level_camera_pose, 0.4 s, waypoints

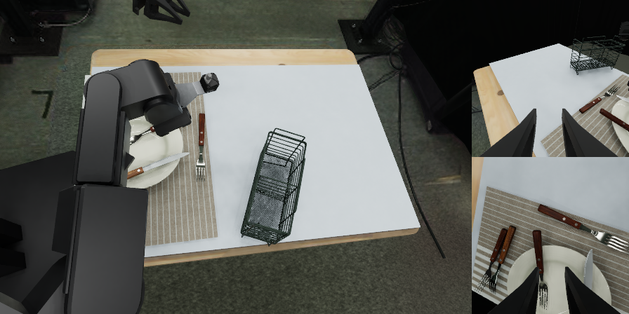R -60 527 335, 15 94 32, 44 22 -87, 28. L -63 465 561, 84 26 -47, -49 1 -87, 28. Camera 650, 11 90 42, 99 -13 0
R485632334515594532544522413028 L484616390584526453451501413028

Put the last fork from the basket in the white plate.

R479624299549577540552511416028
